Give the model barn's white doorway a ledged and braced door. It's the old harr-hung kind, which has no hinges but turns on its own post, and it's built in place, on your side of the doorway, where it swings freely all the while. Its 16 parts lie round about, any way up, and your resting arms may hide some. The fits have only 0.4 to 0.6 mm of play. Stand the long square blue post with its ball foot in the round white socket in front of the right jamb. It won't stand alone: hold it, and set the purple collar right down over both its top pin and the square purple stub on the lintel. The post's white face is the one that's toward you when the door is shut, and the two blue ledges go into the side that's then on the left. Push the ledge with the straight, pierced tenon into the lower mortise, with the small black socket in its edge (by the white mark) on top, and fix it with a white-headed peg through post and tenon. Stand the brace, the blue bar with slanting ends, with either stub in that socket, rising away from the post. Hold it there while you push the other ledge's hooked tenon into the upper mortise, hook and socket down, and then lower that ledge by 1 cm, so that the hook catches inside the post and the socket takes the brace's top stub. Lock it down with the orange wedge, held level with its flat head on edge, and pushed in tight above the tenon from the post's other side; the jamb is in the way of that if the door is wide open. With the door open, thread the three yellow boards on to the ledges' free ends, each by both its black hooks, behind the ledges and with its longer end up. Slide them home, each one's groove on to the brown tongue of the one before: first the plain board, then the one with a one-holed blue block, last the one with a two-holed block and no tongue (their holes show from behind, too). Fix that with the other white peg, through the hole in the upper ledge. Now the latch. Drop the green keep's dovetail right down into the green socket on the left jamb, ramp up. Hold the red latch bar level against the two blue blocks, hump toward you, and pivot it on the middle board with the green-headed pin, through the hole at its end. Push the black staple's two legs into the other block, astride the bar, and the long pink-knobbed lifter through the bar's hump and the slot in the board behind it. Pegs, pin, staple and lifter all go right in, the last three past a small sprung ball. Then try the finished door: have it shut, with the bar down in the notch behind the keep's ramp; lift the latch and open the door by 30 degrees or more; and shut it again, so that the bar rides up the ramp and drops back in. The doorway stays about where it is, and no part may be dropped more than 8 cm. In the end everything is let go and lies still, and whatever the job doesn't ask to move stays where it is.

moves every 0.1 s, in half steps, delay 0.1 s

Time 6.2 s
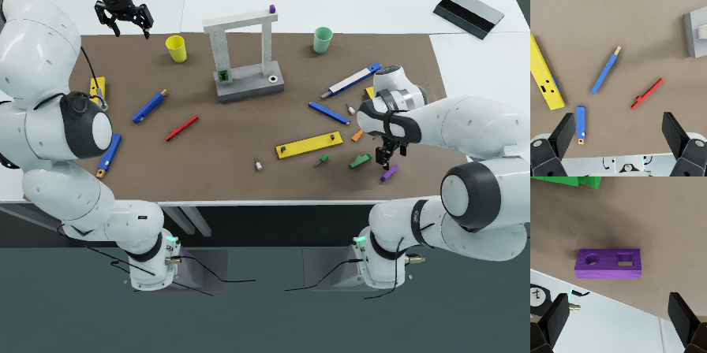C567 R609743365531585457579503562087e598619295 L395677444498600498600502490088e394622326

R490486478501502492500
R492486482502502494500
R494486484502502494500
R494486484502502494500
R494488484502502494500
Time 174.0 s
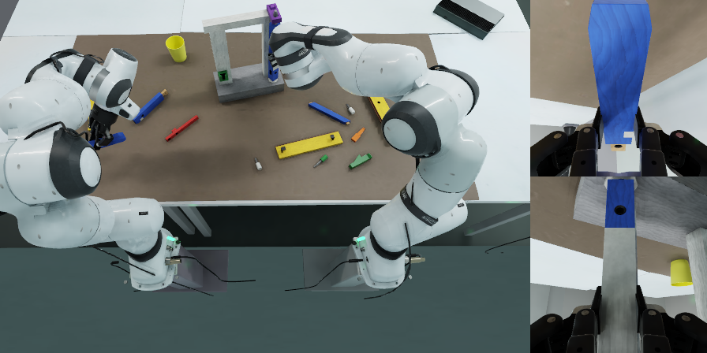C567 R503714465452562562421501439029e579629341 L350729380443572460551493414032e395619304

R503512499 L523486518472554504490
R503512499 L526486522472554506490
R503512499 L527488524472554506490
R503512499 L532488528471554507490
R503512499 L533490529468552509490
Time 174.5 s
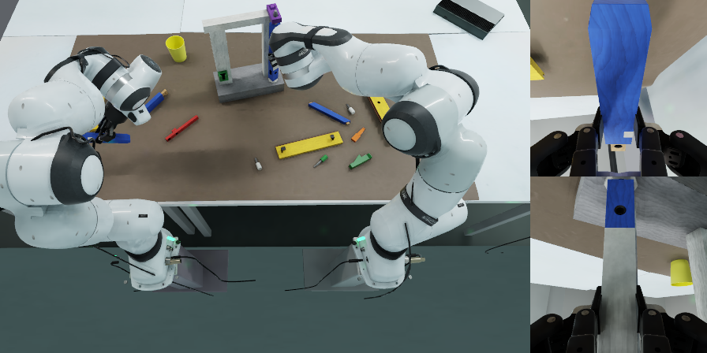C567 R503714465452562562421501439029e579629341 L354726386428563472523483404032e396619304

R503512499 L536490532468552509490
R503512499 L537492535468552510490
R503512499 L539496536468552510490
R503512499 L543498537467550512490
R503512499 L549500540466550514490
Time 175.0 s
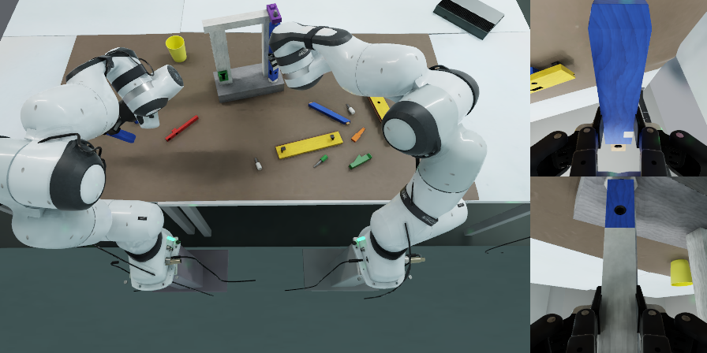C567 R503714465452562562421501439029e579629341 L359723392417554486497471404032e397619304

R503512499 L554502542467550517490
R503512499 L560506544467548517490
R503512499 L561510545464548518490
R503512499 L564512548464548520490
R503512499 L566512549466546520490
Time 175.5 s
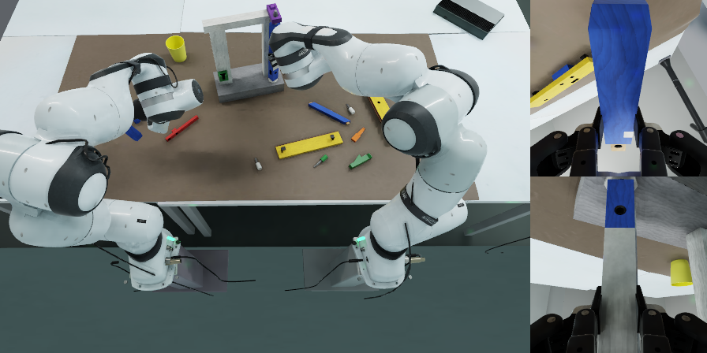C567 R503714465452562562421501439029e579629341 L370719401410542508471454416032e399619304

R503512499 L571514547465546522490
R503512499 L576516547467546523490
R503512499 L585516546466546525490
R503512499 L589518546468544526490
R503512499 L594518545467544527490
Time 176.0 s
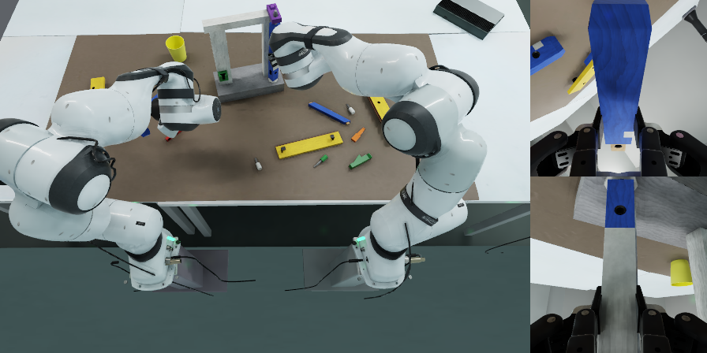C567 R503714465452562562421501439029e579629341 L383718410410532530456438434032e401619308

R503512499 L598520545469544528490
R503512499 L572522534474530520490
R503512499 L575522533476528520490
R503512499 L580522537476530522490
R503512499 L569520533476524520490
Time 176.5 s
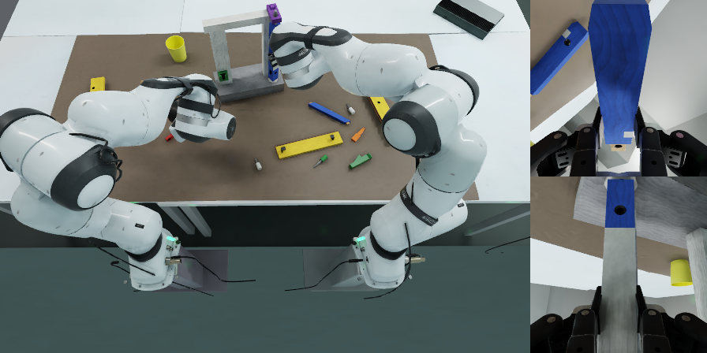C567 R503714465452562562421501439029e579629341 L397718415416523548452426452032e404620312

R503512499 L578524530477526523490
R503512499 L587526530477528525490
R503512499 L580526527478524521490
R503512499 L588530523479526524490
R503512499 L594530524478528526490
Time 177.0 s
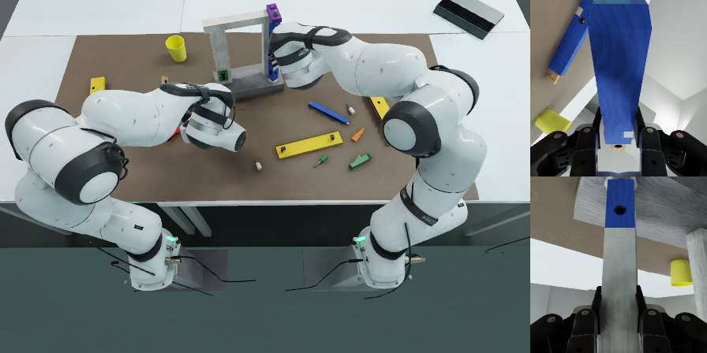C567 R503714465452562562421501439029e579629341 L410718419423517561455418466032e406621315

R503512499 L586530523481526525490
R503512499 L593532521481526525490
R503512499 L597534521480526526490
R503512499 L591534520481524525490
R503512499 L594538524482524527490
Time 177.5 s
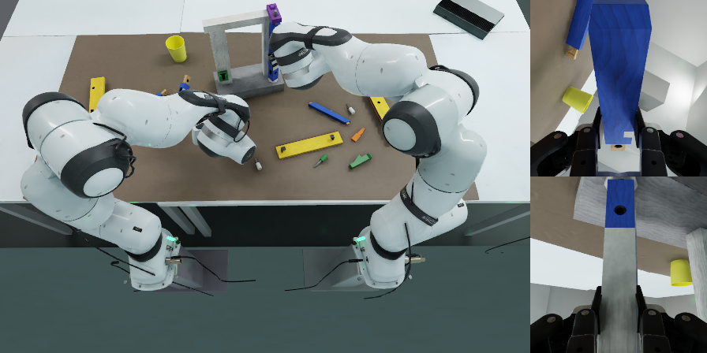C567 R503714465452562562421501439029e579629341 L424719422433512573460411478032e409622320

R503512499 L597540527484526528490
R503512499 L590542529484524528490
R503512499 L593546532484524528490
R503512499 L593550536486524529490
R503512499 L592550538486522529490
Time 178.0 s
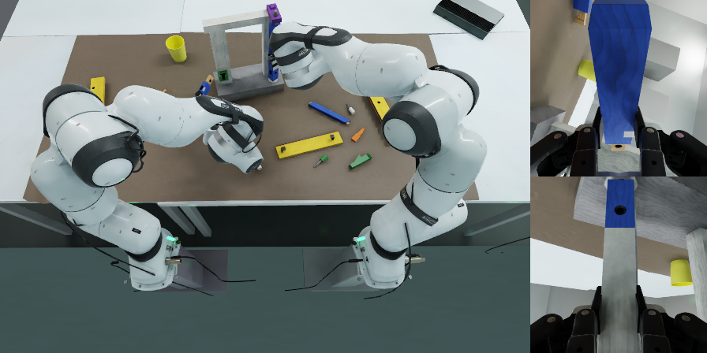C567 R503714465452562562421501439029e579629341 L442721427448506585471405489032e414625327

R503512499 L593554541488522530490
R503512499 L594556545488522530490
R503512499 L595558548490522530490
R503512499 L591560551490522530490
R503512499 L591560553490522530490
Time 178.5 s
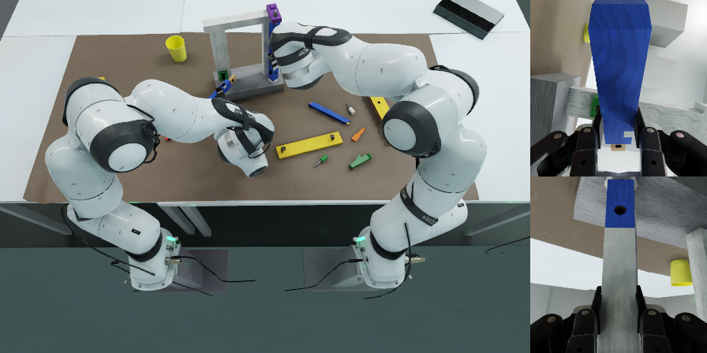C567 R503714465452562562421501439029e579629341 L459725433464501593483402495032e418629335

R503512499 L588562554491522531490
R503512499 L563554541492514525490
R503512499 L559552542492508520490
R503512499 L556546543492506518490
R503512499 L558542543492506518490
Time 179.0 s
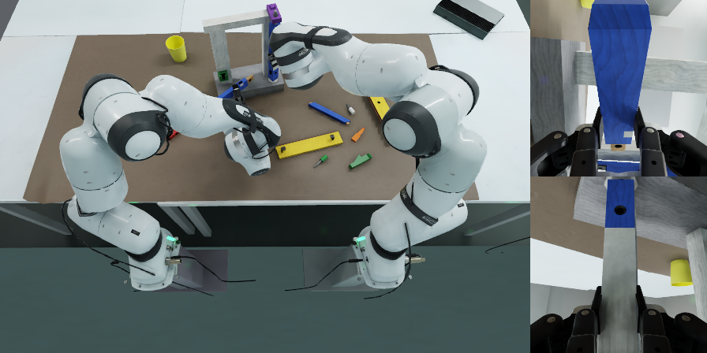C567 R503714465452562562421501438029e579629341 L471728440476498597493400496032e422634342

R503512499 L550544540491504516490
R503512499 L543546537490500513490
R503512499 L536544534491498511490
R503512499 L532542533492498510490
R503512499 L529542529492498510490
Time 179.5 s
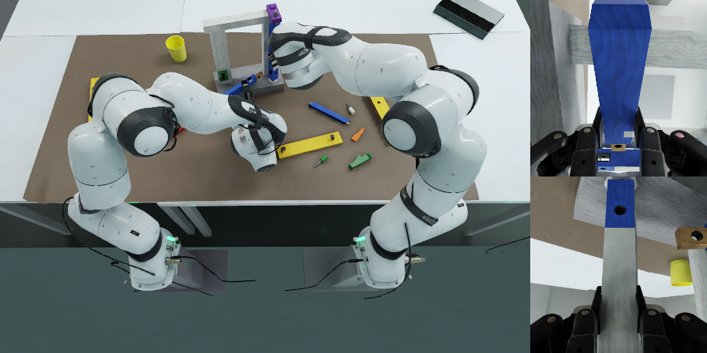C567 R503714465452562562421501438029e579629341 L478728444478498598496400497032e424637346

R503512499 L525542528492498510490
R503512499 L524542525492498510490
R503512499 L524542525494498510490
R503512499 L522542524494498510490
R503512499 L518544520494498510490
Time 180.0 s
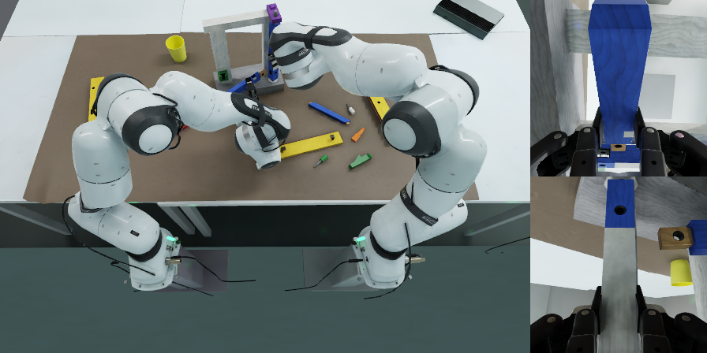C567 R503714465452562562421501438029e579629341 L481728447478498598496400497032e425638347

R503512499 L512544518494498510490
R503512499 L509542515494498510490
R503512499 L505540513494498510490
R503512499 L505538513494498510490
R503512499 L506538511494498510490
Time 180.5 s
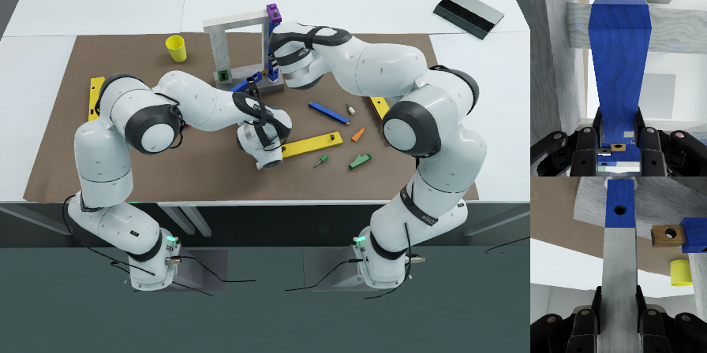C567 R503714465452562562421501438029e579629341 L482729448478498598496400497032e426639349

R503512499 L506536511494498508490
R503512499 L505528509496498505490
R503512499 L504516506
R503512499
R503512499 L498494499
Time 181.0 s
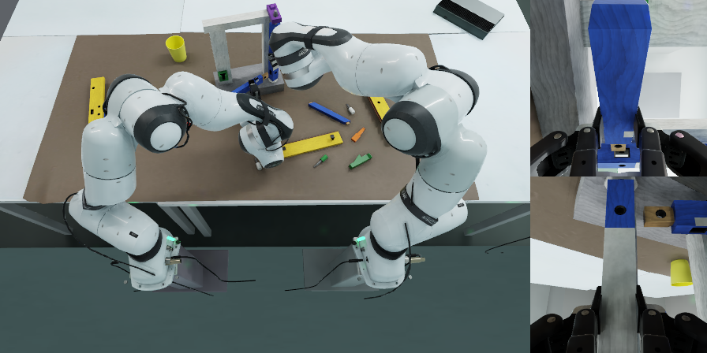C567 R503714465452562562421501438029e579629341 L483735449478500597500400500032e429642351

R503512499 L497490497
R503512499 L495492496
R503512499 L496492494
R503512499 L496492494
R503512499 L496492494
R503512499 L496492494
R503512499 L496494494
R503512499 L496496494
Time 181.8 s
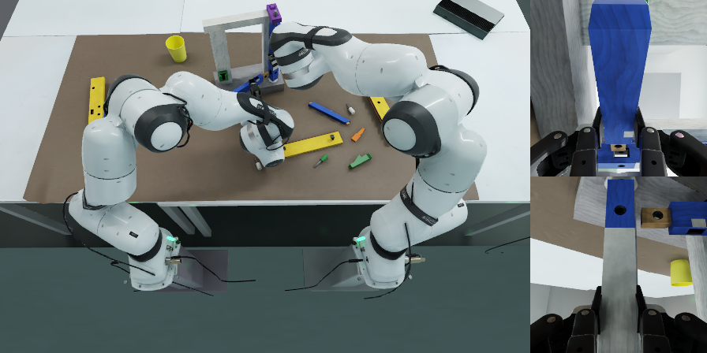C567 R503714465452562562421501438029e579629341 L484734450477500597500400500032e429643351

R503512499 L494498493
R503512499 L494502493
R503512499 L494502493
R503512499 L495502496
R503512499 L497502497
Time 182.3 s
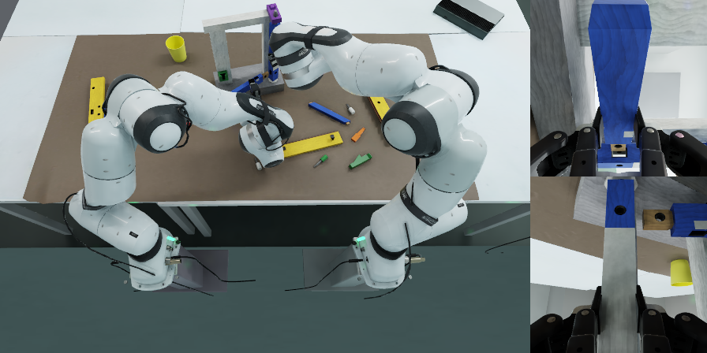C567 R503714465452562562421501438029e579629341 L483733449478499598501400499032e428642350

R503512499
R503512499
R503512499
R503512499
R503512499
R503512499
R503512499
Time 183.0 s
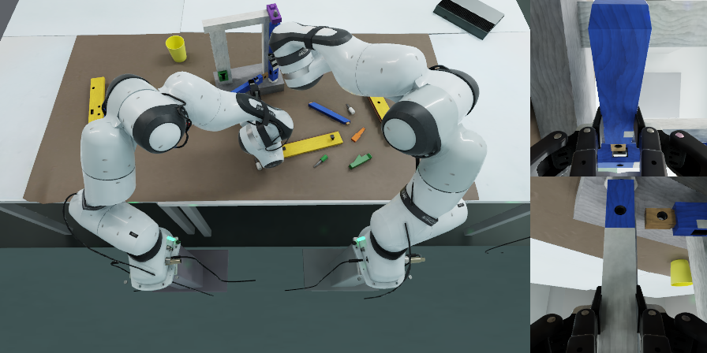C567 R503714465452562562421501438029e579629341 L483734449478500597500400500032e428642350

R503512499
R503512499
R503512499
R503512499
R503512499
R503512499
R503512499 L505500504
R503512499 L510498506
R503512499 L513498510
R503512499 L515498511
R503512499 L514500512
R503512499 L514502512
R503512499 L512504512
R503512499 L511504509
